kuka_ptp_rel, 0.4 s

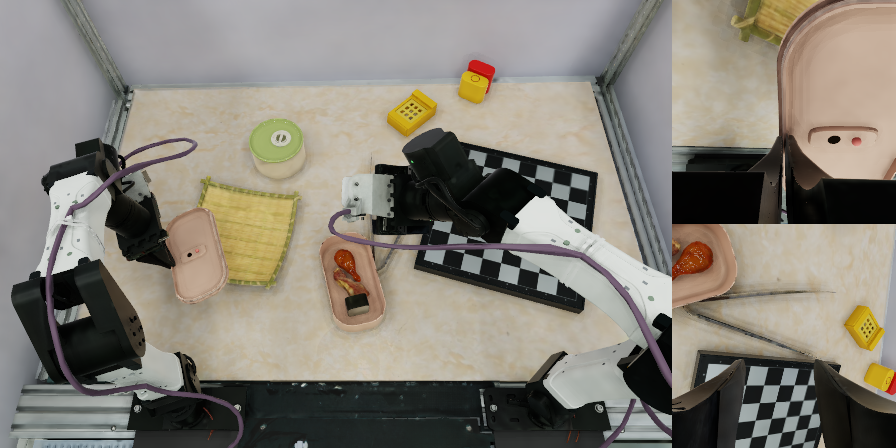R joints 44 79 74 -39 -5 -53, 285 -54 227, 44 55 -71, 86 -3 51, 50. L joints 18 87 69 -70 13 -3, 233 343 128, 11 -20 -97, 35 -91 23, 2. Camera -160 15 960, 48 3 -88, 1 -100 -4

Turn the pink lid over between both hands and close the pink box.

R: PTP_REL {A1 7.24, A2 2.16, A3 7.57, A4 -7.33, A5 1.78, A6 -21.71}
R: GRIP(49.6)
L: PTP_REL {A1 -13.06, A2 8.86, A3 8.73, A4 0.90, A5 12.15, A6 0.28}
L: GRIP(0.0)
